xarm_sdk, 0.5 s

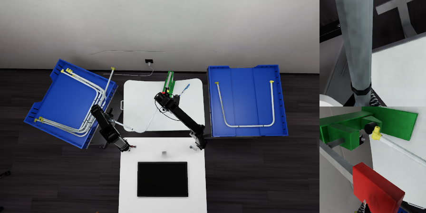R 362 -11 330, 55 7 -83, -83 15 -53, 0. L 218 413 141, -12 -27 -95, 90 -43 0, 13. Camera 6 3 1712, 20 1 -98, -3 -100 -2
right.set_servo_cartesian([361.7, -10.7, 330.5, -147.3, 8.4, -95.1])
right.set_gripper_position(0)
left.set_servo_cartesian([217.6, 413.2, 141.4, 179.8, 17.4, 64.7])
left.set_gripper_position(123)

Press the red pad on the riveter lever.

left.set_servo_cartesian([244.8, 403.2, 144.5, 179.6, 17.2, 64.6])
left.set_gripper_position(0)
